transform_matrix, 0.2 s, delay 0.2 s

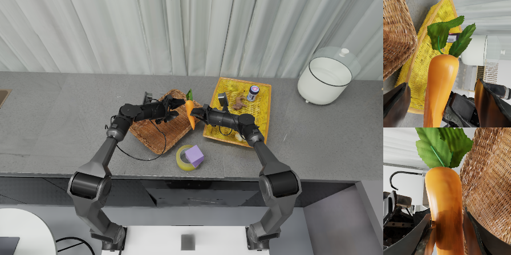R 424 -38 178, 46 85 -27, 6 -33 -94, 23. L 435 34 202, 50 -78 -37, 10 -38 92, 63. Camera -86 -10 874, 53 -1 -84, -1 -100 1
right matrix: 0.887 0.059 0.458 0.424 -0.416 -0.328 0.848 -0.038 0.200 -0.943 -0.267 0.178; gripper: 0.023
left matrix: 0.860 0.097 0.502 0.435 0.498 -0.379 -0.780 0.034 0.115 0.920 -0.375 0.202; gripper: 0.063

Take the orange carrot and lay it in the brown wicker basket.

right matrix: 0.890 0.053 0.454 0.423 -0.415 -0.322 0.851 -0.038 0.191 -0.945 -0.264 0.179; gripper: 0.000
left matrix: 0.850 0.097 0.518 0.440 0.510 -0.393 -0.765 0.027 0.130 0.914 -0.384 0.199
